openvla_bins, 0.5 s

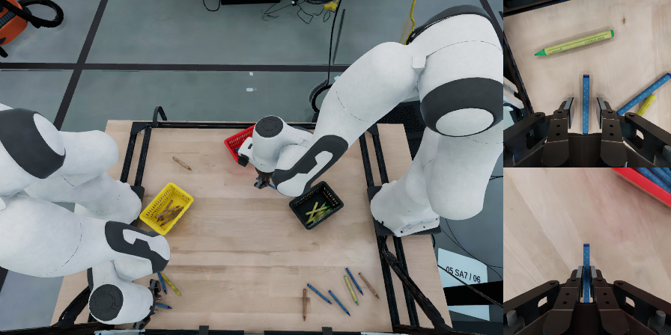R 50 48 1025, 2 46 89, 51 -77 39, 7. L -298 420 905, 1 43 90, 24 -88 42, 28. Camera 1016, -1 -44 -90

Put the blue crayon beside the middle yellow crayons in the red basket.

107 78 135 121 108 72 1 128 128 127 128 128 128 84
